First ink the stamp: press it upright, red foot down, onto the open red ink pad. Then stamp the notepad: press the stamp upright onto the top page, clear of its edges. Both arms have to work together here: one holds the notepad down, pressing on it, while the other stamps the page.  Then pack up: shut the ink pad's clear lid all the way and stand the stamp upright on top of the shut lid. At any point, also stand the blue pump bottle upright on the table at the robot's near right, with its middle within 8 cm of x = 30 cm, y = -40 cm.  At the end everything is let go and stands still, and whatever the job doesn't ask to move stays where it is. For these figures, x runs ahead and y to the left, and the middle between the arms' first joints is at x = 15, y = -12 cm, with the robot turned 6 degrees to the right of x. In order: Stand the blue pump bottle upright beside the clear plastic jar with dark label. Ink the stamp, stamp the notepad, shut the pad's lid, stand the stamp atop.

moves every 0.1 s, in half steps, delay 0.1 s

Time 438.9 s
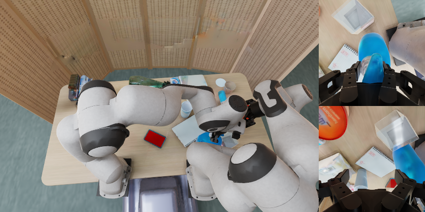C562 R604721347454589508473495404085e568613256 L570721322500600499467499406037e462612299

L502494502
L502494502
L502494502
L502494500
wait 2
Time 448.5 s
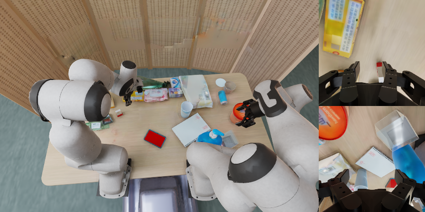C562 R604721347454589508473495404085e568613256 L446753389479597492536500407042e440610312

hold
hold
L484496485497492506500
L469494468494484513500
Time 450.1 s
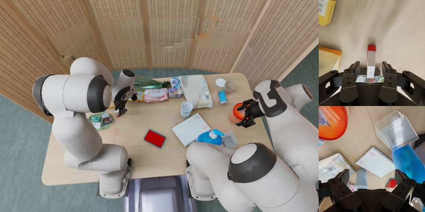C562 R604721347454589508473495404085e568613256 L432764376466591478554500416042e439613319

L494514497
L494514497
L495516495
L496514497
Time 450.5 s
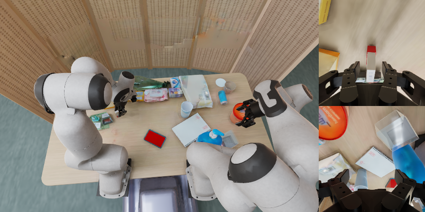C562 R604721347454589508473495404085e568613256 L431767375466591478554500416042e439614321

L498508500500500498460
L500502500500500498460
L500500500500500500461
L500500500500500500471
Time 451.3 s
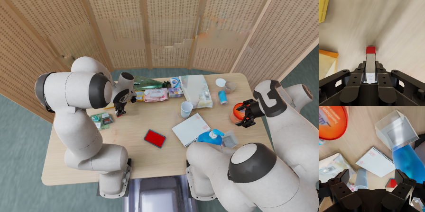C562 R604721347454589508473495404085e568613256 L431768375466591478554500416015e439614322

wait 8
R491508504500498500494 L505484495500496500490
R484516509500498502494 L510468492500492500490
R475526516498496502488 L528460479500490500490
R474528518498496502492 L544466467500488500490
R477524516498496502488 L556480457500488500490
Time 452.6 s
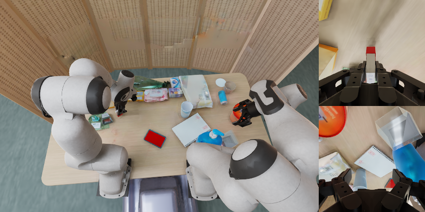C562 R601725349453588506476494403074e569612258 L434762373468592476559500419015e440612316

R479520513500496502494 L556484459500488500490
R482516511500496502491 L554488461500490500490
R482516511498498502495 L552490459500490500490
R484516509498498502490 L554494459500490500490
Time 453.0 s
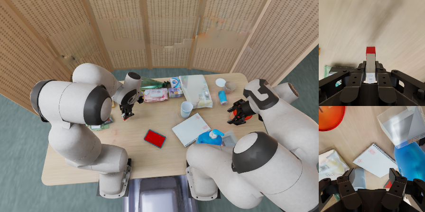C562 R596729351452588504479492403062e571611263 L446759365470592474565500424015e442610309

R484516509498498502495 L554494459500492500490
R484516509500498502491 L554496461500492502490
R484516507500498502495 L554496459500492502490
R484516507500496502490 L556498459498490500490
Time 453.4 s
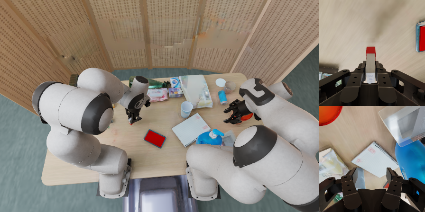C562 R593733353451587501480490402050e572610268 L459758355471592472570500429015e444609304

R484514507500496502495 L556498459500490500490
R484514507498498502491 L554500461500492500490
R486514508498498502495 L554502461500492500490
R484516507500496502489 L554502461500490500490
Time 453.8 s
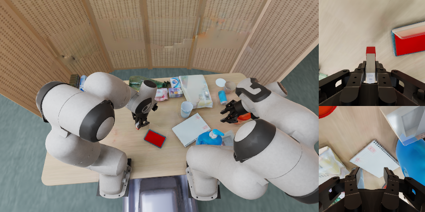C562 R590735354450587499483489402042e573609271 L469758348473592470574500433015e446609302

R484516509500496502493 L554504461500488500490
R482518507498498502487 L556506461500488500490
R481518507498498502493 L555510463500488500490
R487512504500498500495 L534508480500492500490
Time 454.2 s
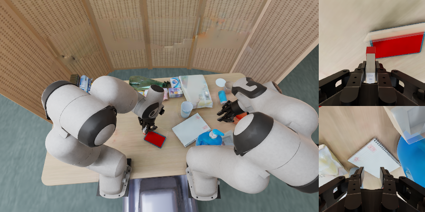C562 R586739355449586496485487402026e574608276 L481759340476592468580500440015e449609301

R487510504500496500490 L529508483500492500490
R487510504500496502490 L525508484500490500490
R483514505497496504492 L532510479500490500490
R489512504 L525508484500494502490
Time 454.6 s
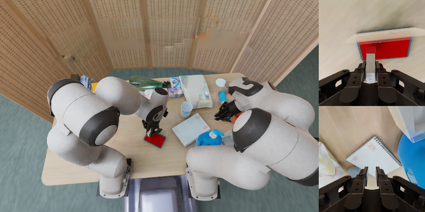C562 R584741356449586495488486402016e574608279 L486761336478592467583500445015e451609303

R491510504500498500484 L516508493500492500490
R487508502500498502484 L511510496500490500490
R486512501498498502487 L511512494498490500490
R487512504 L509512494500492500490
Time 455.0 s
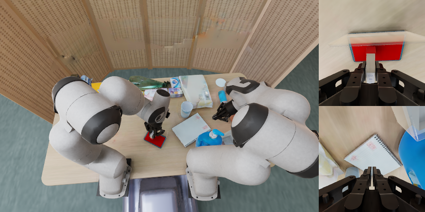C562 R581744356448585492490485402001e574608283 L489763334480592465587500451015e452610305

R489510504500498500500 L511510496500492500490
R487508504500496502500 L509510496500492500490
R489508502 L507510493500492500490
R495504503 L507506497
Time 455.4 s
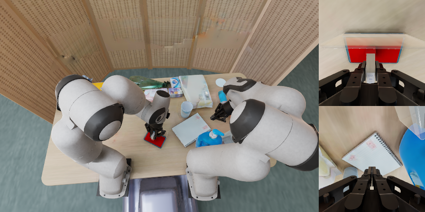C562 R579746356447585491492484402001e574608286 L491764333482592464589500455015e453611307

hold
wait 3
L500504500
L500508500
L500512502
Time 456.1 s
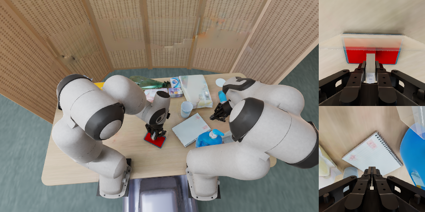C562 R579746357447585491492484402001e574608287 L492765333483592464590500456015e454611307

L500512502
L500512502
L500500500
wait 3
L500506500
L500510500
L500510500
L500510500
L500510500
L500510500
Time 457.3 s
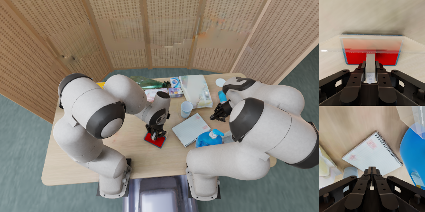C562 R579746357447584491492484402001e574608287 L492766333483592464590500456015e454611308

L500510500
L500510500
L500510500
L500510500
R496510501 L503492496500498500490
R491518503 L508474491500496500490
R486528508 L528464479500494500490
R484530509 L546464468500494500490
R484528511 L563478467498494500490
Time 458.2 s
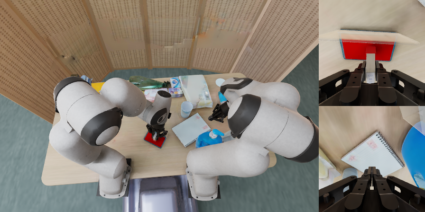C562 R577749357447584491492484402001e574608291 L495761330484592464591500459015e453610303

R484524511 L565484477498492500490
R486522510 L568488496498492500490
R486522510 L569494502
R486522508 L571498511498496502490
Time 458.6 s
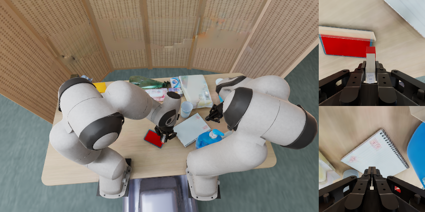C562 R573754359447584491492484402001e572608299 L510758327487592463593499464015e456611304

R488522508 L567500520500494502490
R488522508 L563502532
R490522508 L559504535500496502490
R490524508 L556508540498494502490
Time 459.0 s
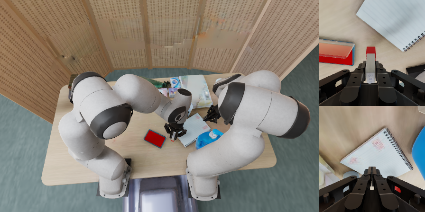C562 R571758360447584491492484402001e570609304 L522758331488592463595500467015e460614311

R493522507 L551508544
R495516505 L530506528
R495516503 L524508525500498502490
R497516504 L522510522
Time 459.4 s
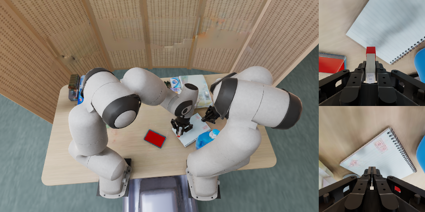C562 R569761360447584491492484402001e568610309 L531759338489592461595499470015e465618319

R497520504 L525512531500498500490
R497516506 L518512524
R497516506 L511510516500498502490
R497516504 L510510512
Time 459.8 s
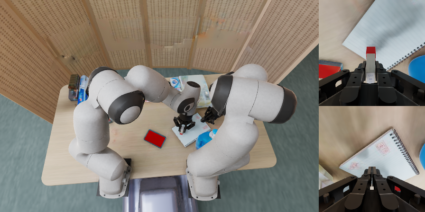C562 R569764361447584491492484402001e567612313 L535761342490592461596499472015e467621323

R500518502 L508512512500498502490
R500516502 L506512513
R500516502 L506510513502498500490
R498516502 L508512512
